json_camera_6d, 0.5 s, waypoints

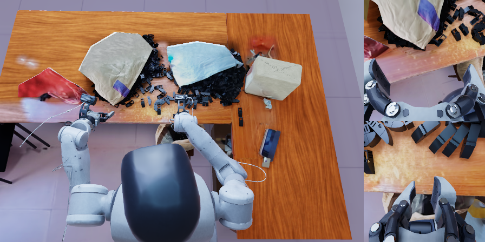R -2 -37 1344, -7 -21 98, 100 3 8, 27. L -397 -63 1209, 23 -54 81, 96 25 -11, 126. Camera 1323, 1 -30 -95
{"right": {"position": [-0.002, -0.037, 1.344], "rotation": [0.044, -0.978, -0.205, 0.997, 0.029, 0.077], "gripper": 0.027}, "left": {"position": [-0.397, -0.063, 1.209], "rotation": [0.148, -0.801, -0.580, 0.961, 0.254, -0.106], "gripper": 0.126}}

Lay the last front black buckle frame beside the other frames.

{"right": {"position": [-0.131, -0.045, 1.352], "rotation": [0.041, -0.982, -0.186, 0.997, 0.028, 0.075], "gripper": 0.026}, "left": {"position": [-0.397, -0.063, 1.209], "rotation": [0.148, -0.801, -0.580, 0.961, 0.254, -0.106], "gripper": 0.126}}
